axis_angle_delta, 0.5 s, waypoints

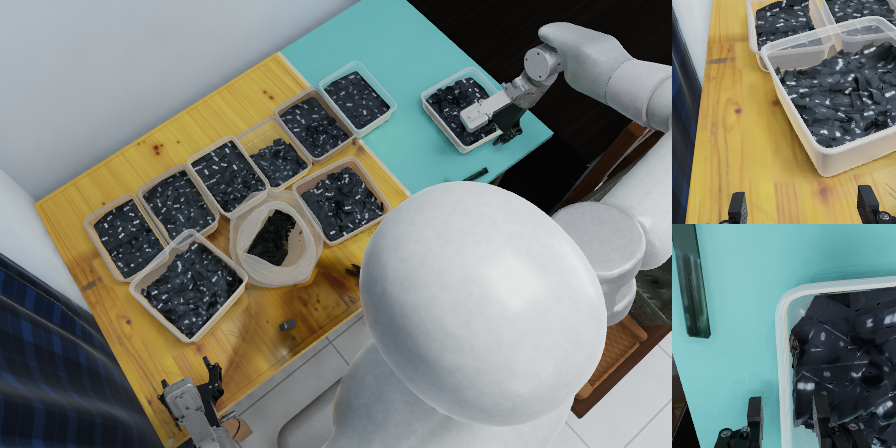R 334 -542 43, 11 14 -98, 99 -14 9, 31. L 299 259 107, 89 -13 -44, -15 -99 0, 71. Camera 16 159 1137, 31 -25 -92, -63 -78 0

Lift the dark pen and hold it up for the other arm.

right position: -1.8 7.9 3.5; rotation: -0.81 0.58 0.05 5.3; gripper: 2.2
left position: 0.0 0.0 0.0; rotation: -0.69 -0.72 -0.05 0.1; gripper: 7.1
